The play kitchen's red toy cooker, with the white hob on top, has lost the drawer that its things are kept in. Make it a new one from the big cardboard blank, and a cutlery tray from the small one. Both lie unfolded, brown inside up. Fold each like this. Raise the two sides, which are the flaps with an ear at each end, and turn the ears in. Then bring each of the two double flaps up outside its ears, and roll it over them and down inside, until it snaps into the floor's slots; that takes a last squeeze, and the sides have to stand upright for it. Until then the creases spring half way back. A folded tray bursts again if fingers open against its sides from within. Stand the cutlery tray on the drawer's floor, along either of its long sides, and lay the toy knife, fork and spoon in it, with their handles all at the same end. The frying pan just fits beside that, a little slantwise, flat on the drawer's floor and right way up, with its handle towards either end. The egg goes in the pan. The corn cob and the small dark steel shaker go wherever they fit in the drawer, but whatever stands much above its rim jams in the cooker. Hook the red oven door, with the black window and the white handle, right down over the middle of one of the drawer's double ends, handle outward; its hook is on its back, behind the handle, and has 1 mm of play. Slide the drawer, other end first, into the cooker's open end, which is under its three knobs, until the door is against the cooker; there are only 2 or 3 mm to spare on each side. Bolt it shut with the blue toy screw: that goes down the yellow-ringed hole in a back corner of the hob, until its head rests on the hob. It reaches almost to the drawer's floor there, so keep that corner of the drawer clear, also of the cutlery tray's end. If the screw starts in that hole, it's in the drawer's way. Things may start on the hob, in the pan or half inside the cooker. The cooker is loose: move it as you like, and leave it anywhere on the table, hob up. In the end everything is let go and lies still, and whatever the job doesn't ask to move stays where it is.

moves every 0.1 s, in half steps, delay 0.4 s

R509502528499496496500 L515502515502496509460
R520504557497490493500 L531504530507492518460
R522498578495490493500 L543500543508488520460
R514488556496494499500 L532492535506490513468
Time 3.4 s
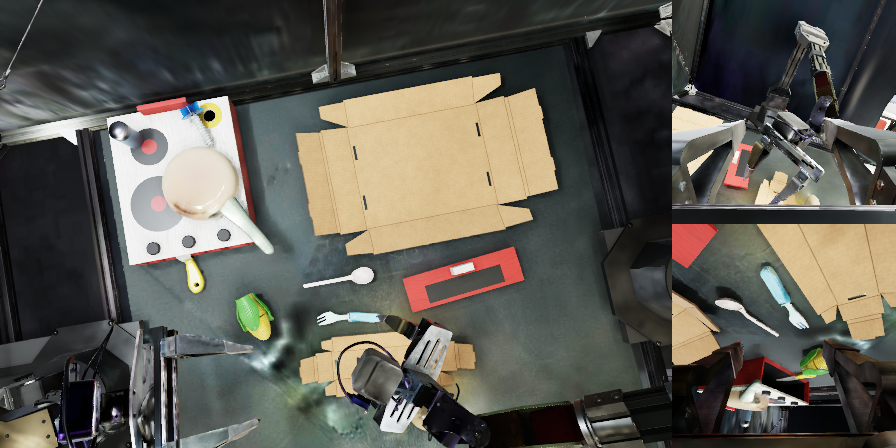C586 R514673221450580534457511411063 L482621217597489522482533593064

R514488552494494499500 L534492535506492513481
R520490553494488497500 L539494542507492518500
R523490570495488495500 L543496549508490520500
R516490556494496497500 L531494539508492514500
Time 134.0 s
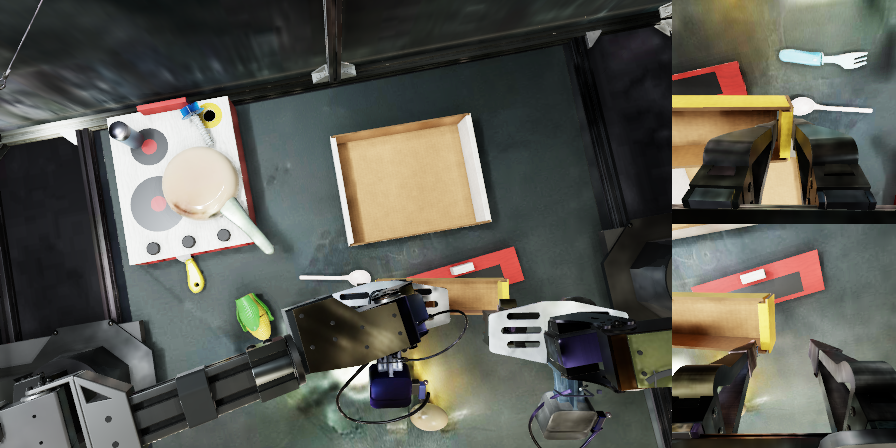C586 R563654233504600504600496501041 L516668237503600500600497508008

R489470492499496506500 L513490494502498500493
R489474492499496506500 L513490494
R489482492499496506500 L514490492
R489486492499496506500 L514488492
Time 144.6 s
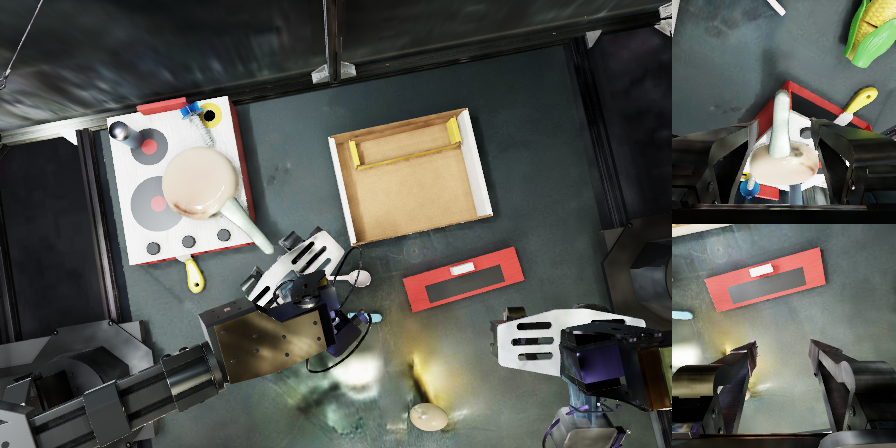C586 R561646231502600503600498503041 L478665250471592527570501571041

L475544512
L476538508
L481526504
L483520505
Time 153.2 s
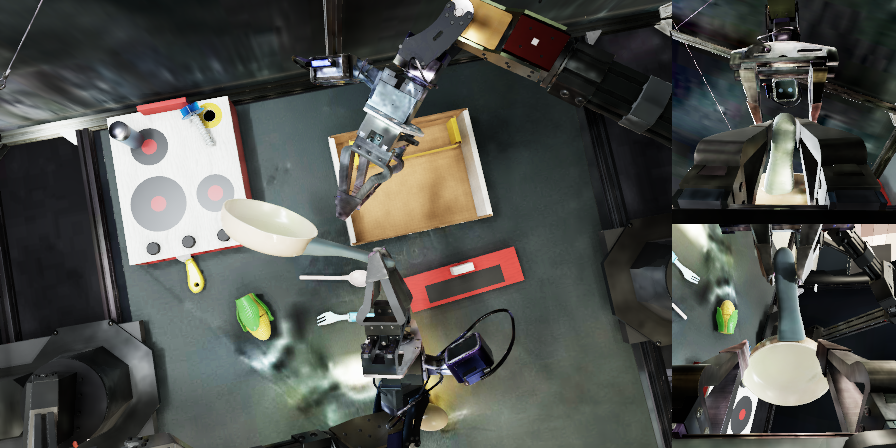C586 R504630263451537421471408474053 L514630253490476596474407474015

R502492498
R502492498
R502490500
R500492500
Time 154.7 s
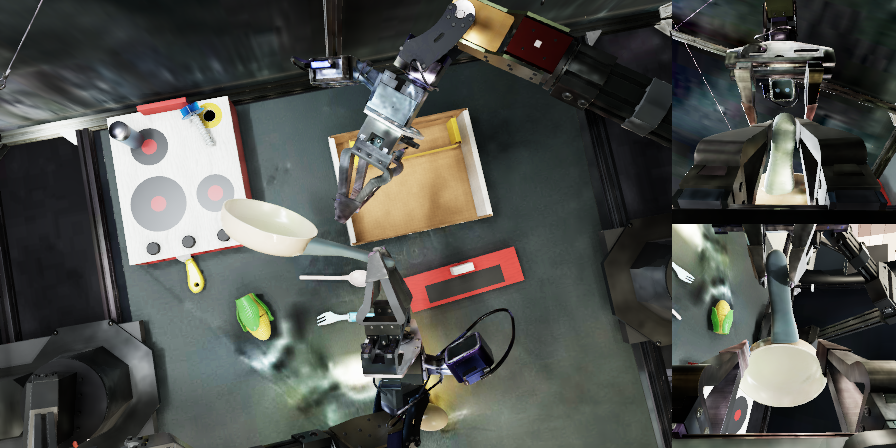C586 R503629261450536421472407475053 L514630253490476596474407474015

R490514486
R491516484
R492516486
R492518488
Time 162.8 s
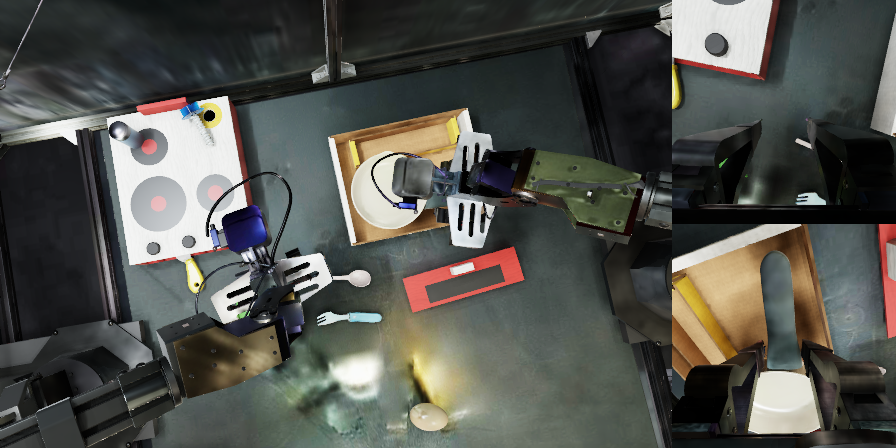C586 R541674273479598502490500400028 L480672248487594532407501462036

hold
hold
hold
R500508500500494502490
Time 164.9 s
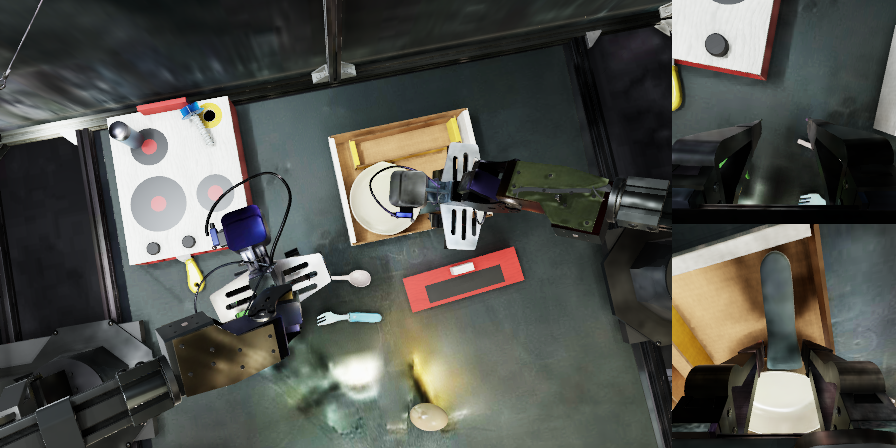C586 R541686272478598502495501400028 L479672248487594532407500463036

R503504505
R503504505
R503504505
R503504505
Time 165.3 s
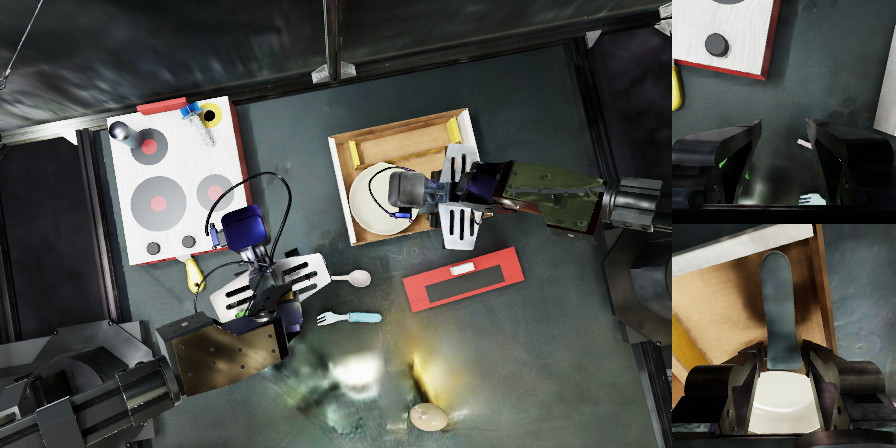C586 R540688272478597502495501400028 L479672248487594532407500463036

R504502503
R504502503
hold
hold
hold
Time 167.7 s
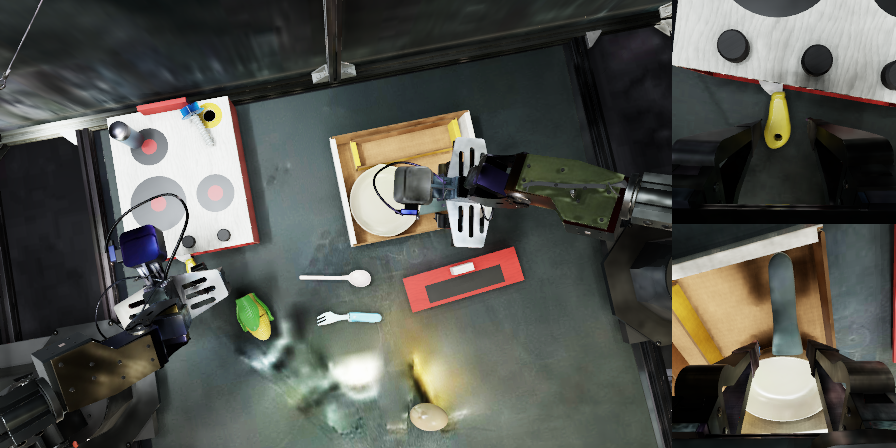C586 R542681272480598501496500400036 L444685244488594533406500465036

R509484422500498490494 L489520502
R504486446499498494500 L492514500
R504486446499498494500 L492512500
R506486438500502490500 L492510500
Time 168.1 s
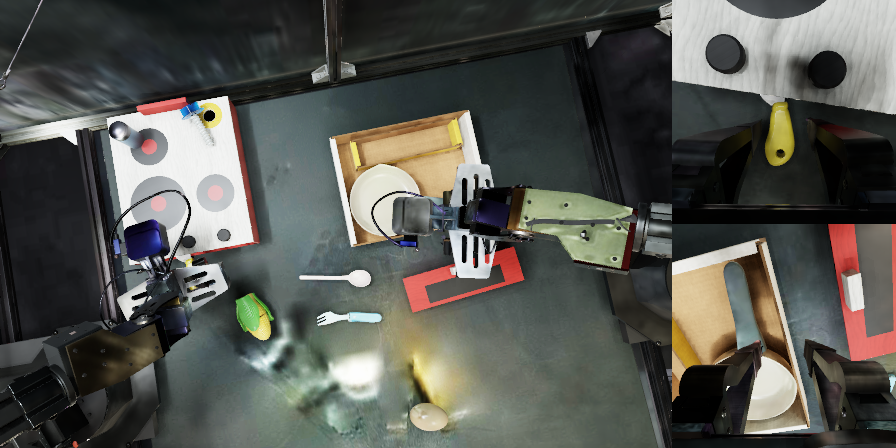C586 R544677261489599500497500400030 L443690246488594533406500466036

R509488422500500488500 L492512500
R505492442500498492500 L490510498
R499496473 L492508498
R494496497 L490508498
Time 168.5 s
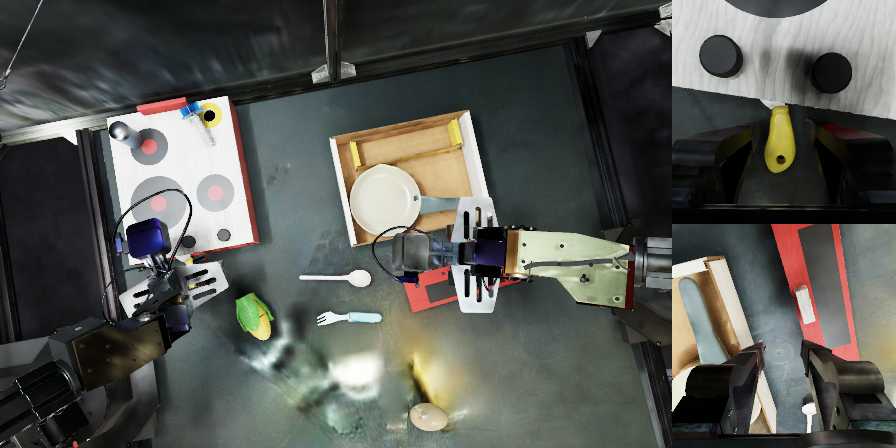C586 R547676250496600500498499400027 L443691246488594533406500466036

R493496503 L492508498498496502493
R493496503 L493508497498496502493
R495498503 L493506497
R498498502 L492504498
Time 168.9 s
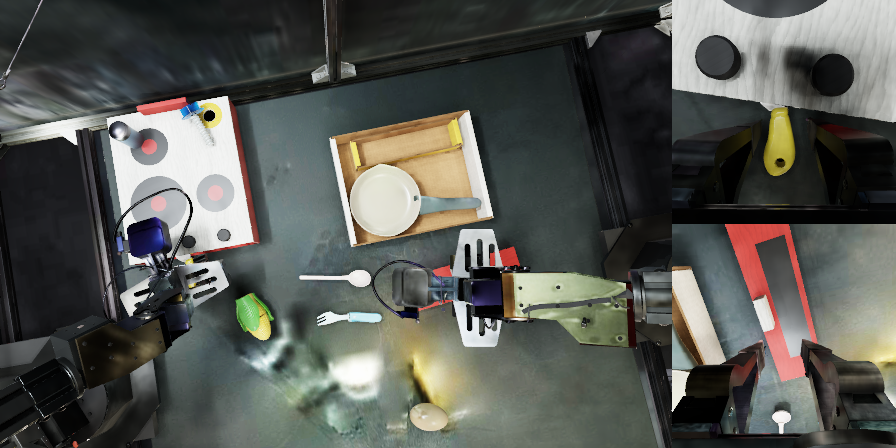C586 R549675241501600499500499400027 L443692247488594533406500466036

L492504498
L494504497
L496502497500498500470
L498502500500500500470
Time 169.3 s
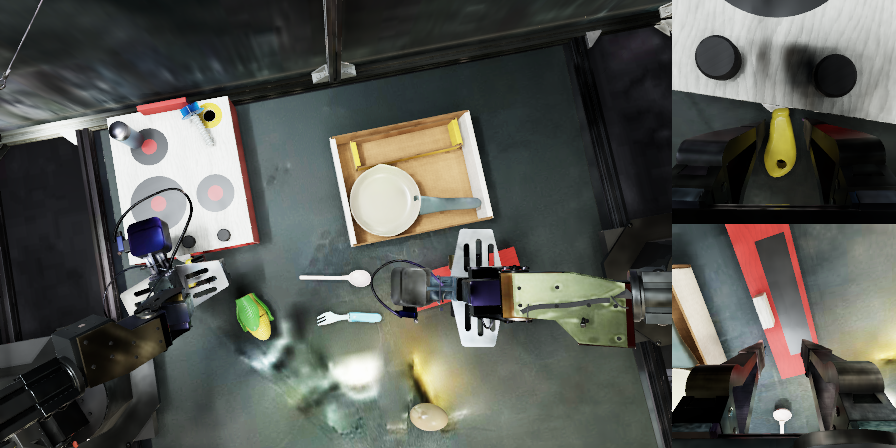C586 R548675241501600499499499400027 L442692247488594533406500466030

L500500500500500500483
L500500500500502500483
L500500500500500500483
hold
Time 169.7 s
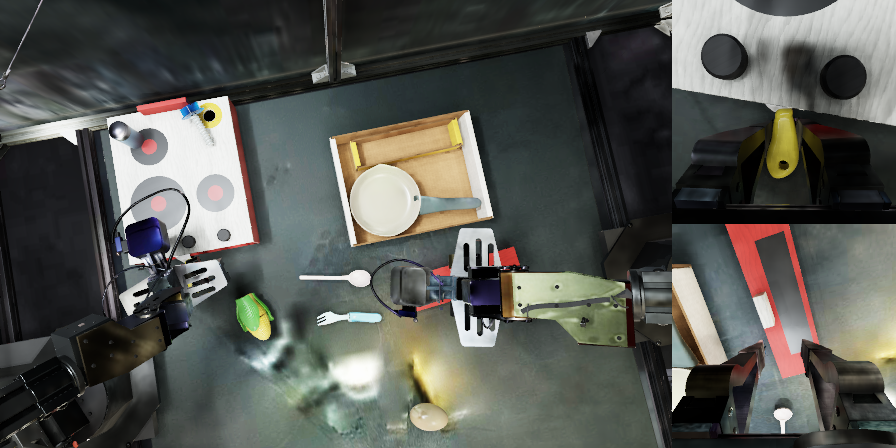C586 R548675241501600499499499400027 L442693246487594532406500465017

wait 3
L501492496
L501486494
L514482468
L525480442
L524484448
L520488451
L517490454
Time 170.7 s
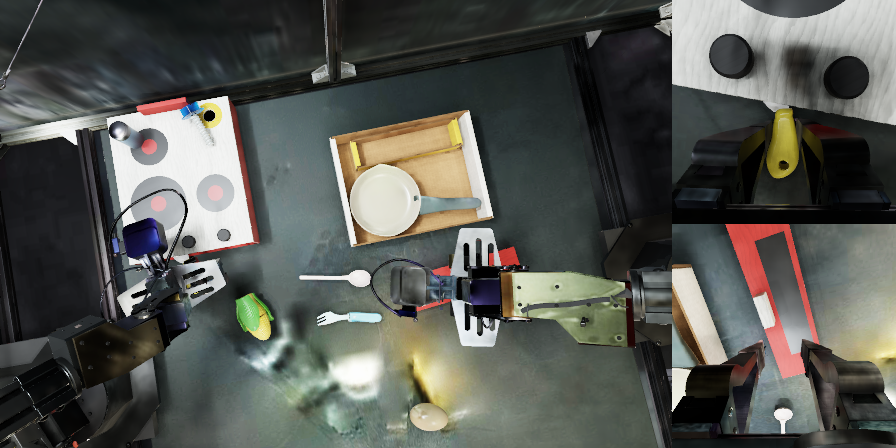C586 R548675241501600499499499400027 L441692246487594532407499463017

L517490452
L516490458
L511494474
L512490482
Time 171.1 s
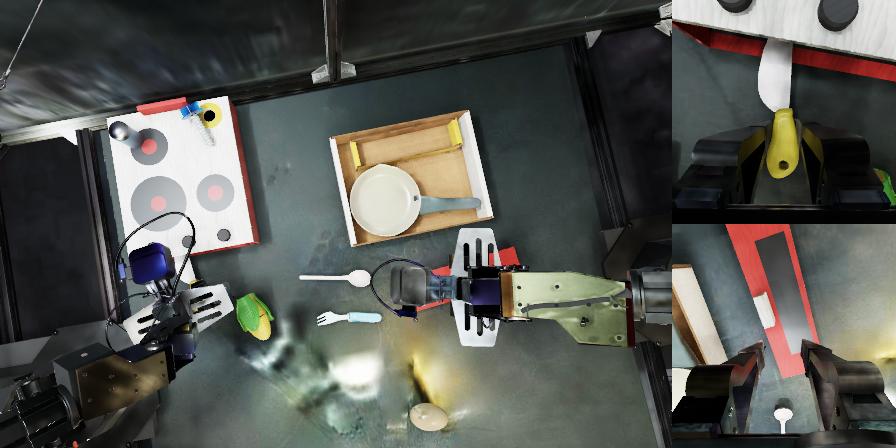C586 R548675241501600499499499400027 L445689237487594532407500464017

L511486486
L513482486
L515482487
L516482489
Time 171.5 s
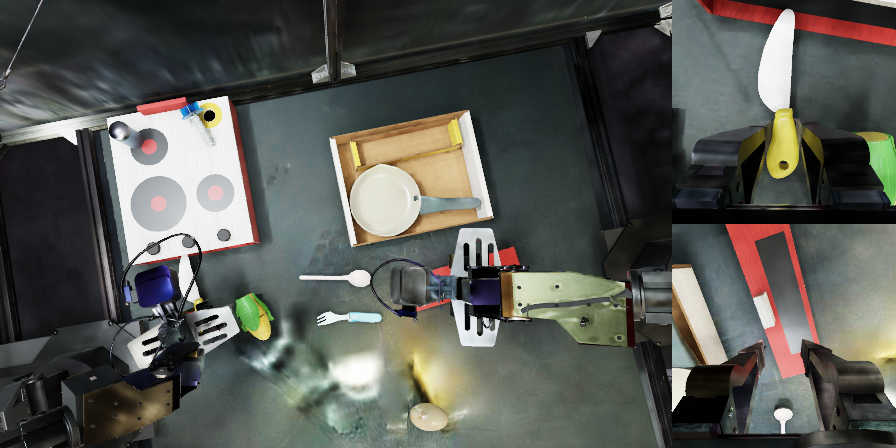C586 R548675241501600499499499400027 L447688230487594532407499464017

L517484487
L516484489
L516486493
L515490497
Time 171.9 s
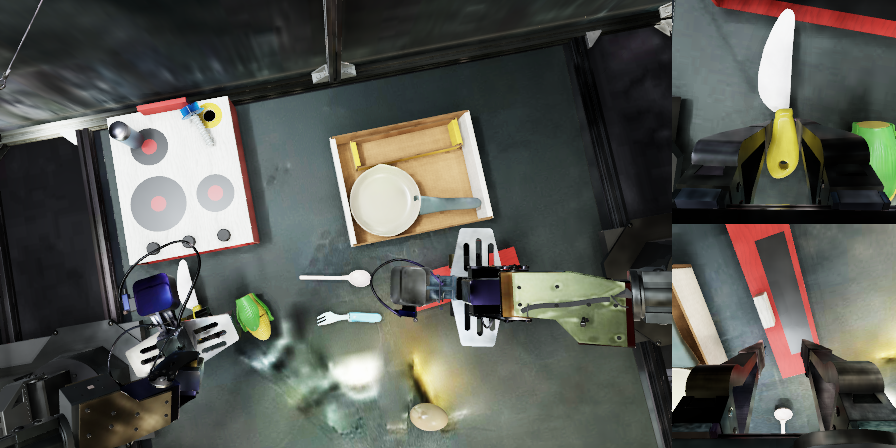C586 R548675241501600499499499400027 L447687228486594531407498464017

L512492500
L512492500
L512492500
L512492500
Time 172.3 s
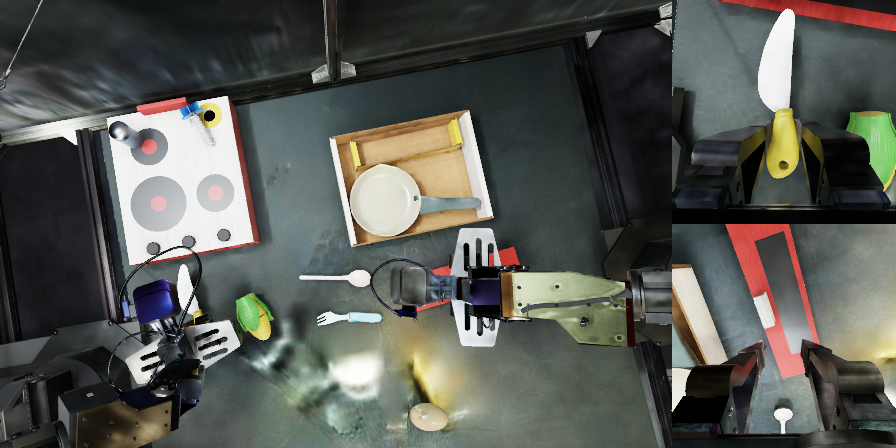C586 R548675241501600499499499400027 L448685226486594531407498464017

L508496500
L506498499
L504498501
hold
hold
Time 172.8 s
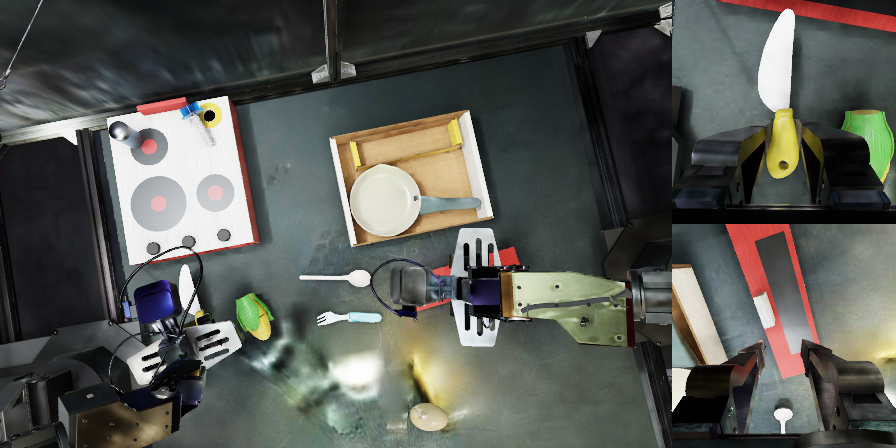C586 R548675241501600499499499400027 L449685226487594532407499464017

hold
L504456503
L507412505500502500490
L524416523496518501490
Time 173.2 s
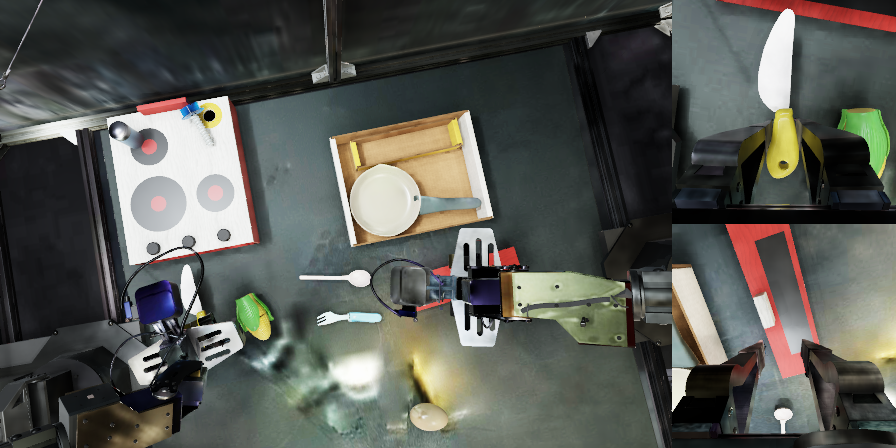C586 R548675241501600499499499400027 L449685226488594532407500464017

L541444539492530500490
L534474535494522501490
L539490540494522501490
L552498547494530501490
L541500542494522499490
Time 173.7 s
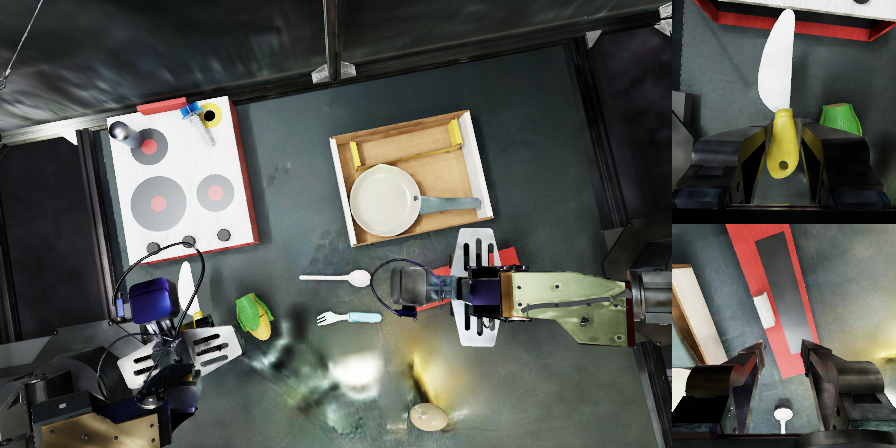C586 R548675241501600499499499400027 L452673228490594531404499472017

L544500545494524497490
L553500551494530499490
L547500544496524497490
L547500544496526497490
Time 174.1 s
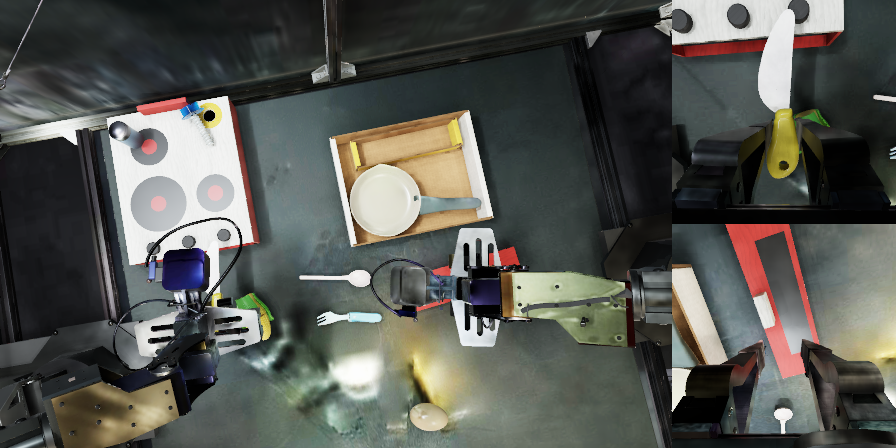C586 R548675241501600499499499400027 L460670235494596529401497489017

L554498549496532497490
L545496543496524497490
L546498548497524495490
L555498553497532495490
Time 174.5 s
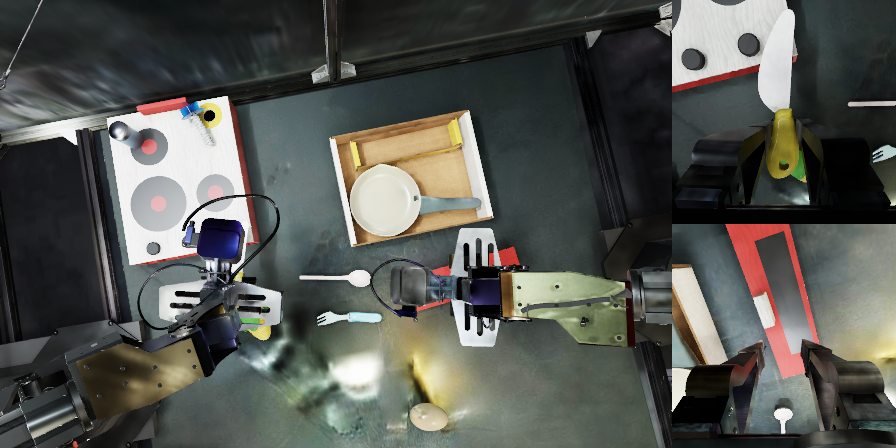C586 R548675241501600499499499400027 L467671242498596526400496506017

L546496546499524496490
L548494546499524496490
L555494551499532496490
L546494546499524494490
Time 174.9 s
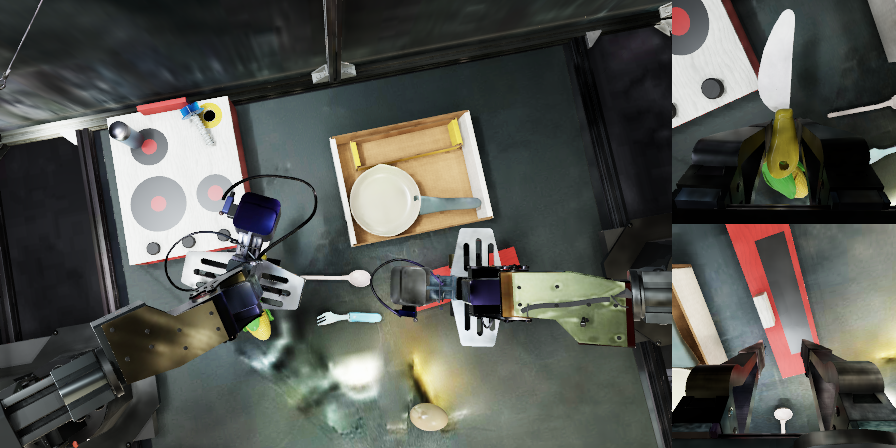C586 R548675241501600499499499400027 L475671249503597523403497525017

L548494548499524494490
L555494553499530494490
L546492546501524494490
L546492548502524492490
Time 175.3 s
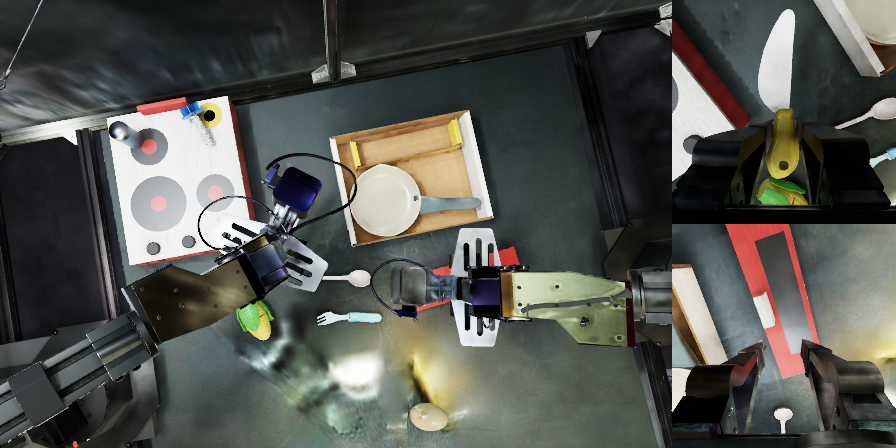C586 R548675241501600499499499400027 L484671257507598521410497543017

L555490555502532492490
L544488545502524492490
L546488548502524492490
L555488555503530493490
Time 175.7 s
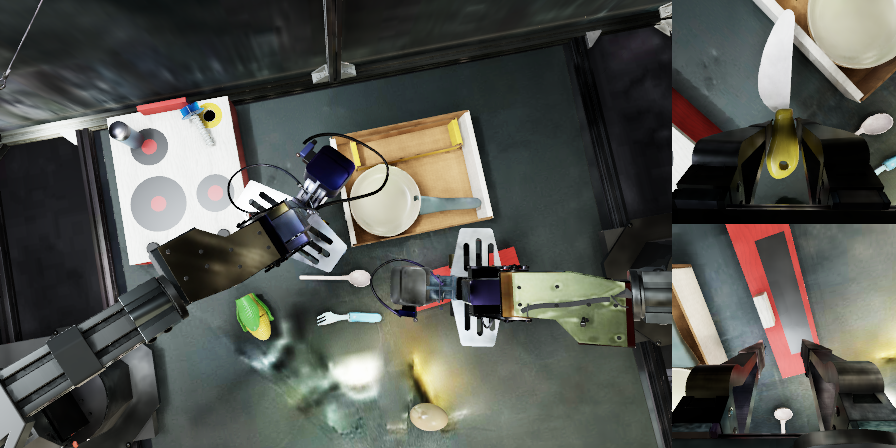C586 R548675241501600499498499400027 L491672264512598518419499558017

L544488545503524493490
L546484548504524491490
L556484556504530491490
L544486547503524493490
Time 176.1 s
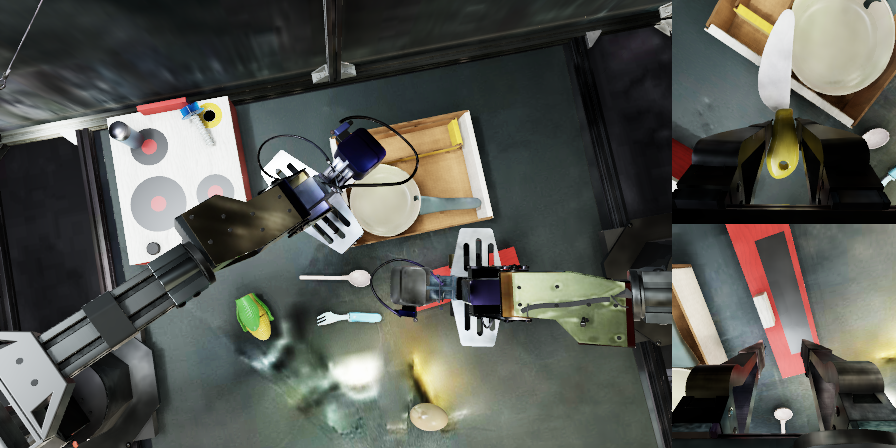C586 R548675241501600499498499400027 L500672271517597515431501572017

L545484550504524491490
L555480555506530489490
L546480548504524491490
L547480550506526489490
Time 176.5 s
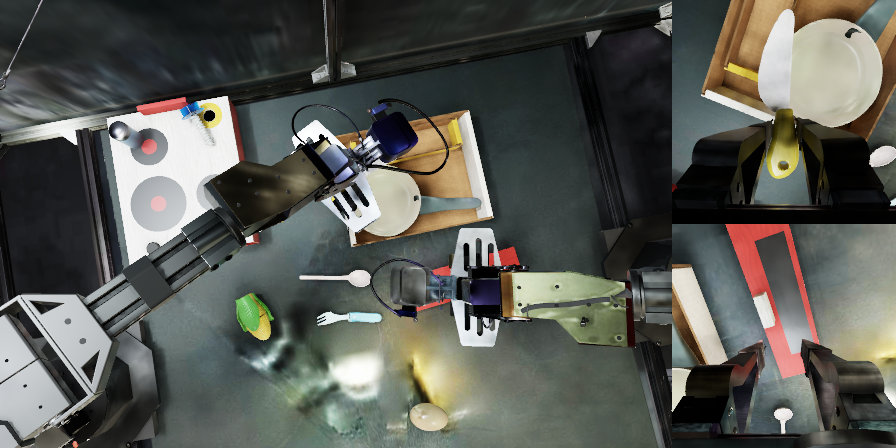C586 R548675241501600499498499400027 L508673279521597512445501584017

L555484555507530487490
L544482545506524489490
L532506535506516491490
L525532529506514491490
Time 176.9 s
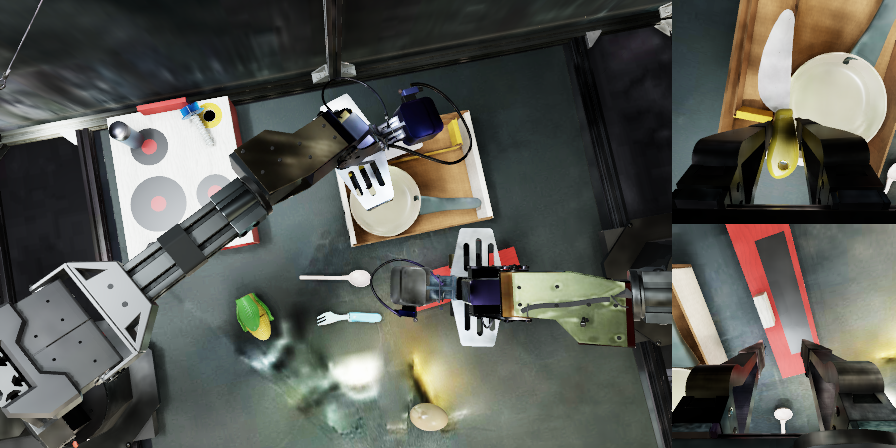C586 R548675241501600499498499400027 L515673286525596509461501592017

L522532525504512491490
L515520519504504491490
L509512516504500491490
L508508512503500493490
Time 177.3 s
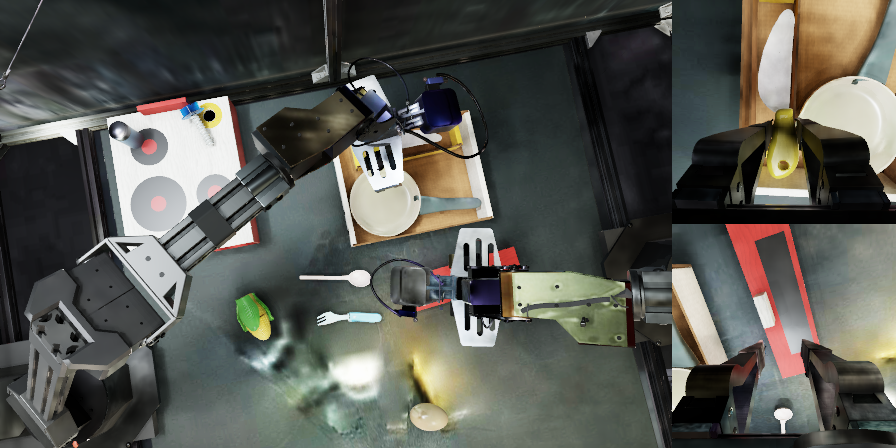C586 R548675241501600499498499400027 L522677292529596507475500597017

L502512509
L501504506
L501498506
L501492506503498494514
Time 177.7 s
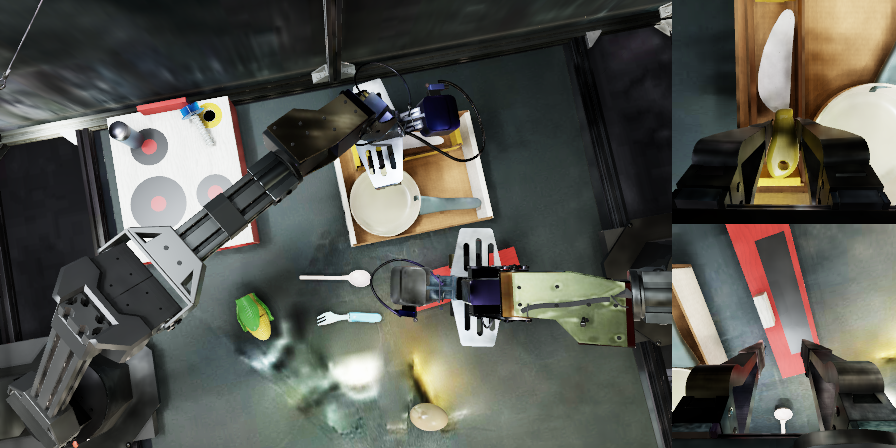C586 R548675241501600499498499400027 L524685294531595507479500598017

L499488504503498494505
L499486504
L501482504
L501480504
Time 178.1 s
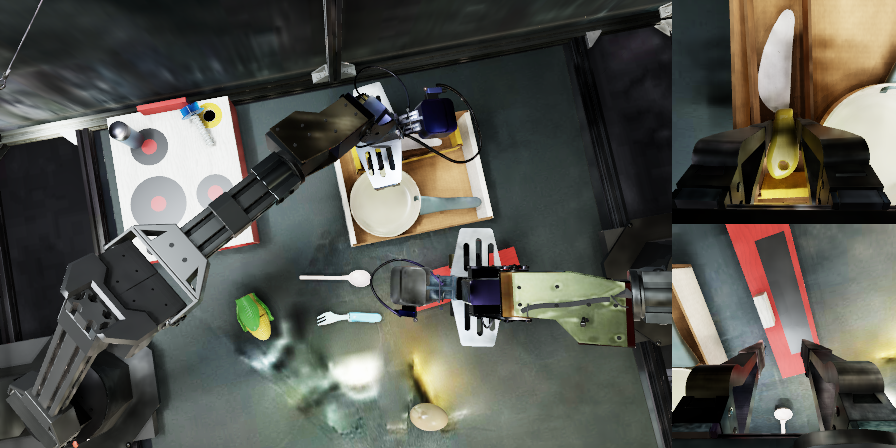C586 R548675241501600499498499400027 L524688294531595507479500598017

L501480504
L502480502
L502482502
L501482504
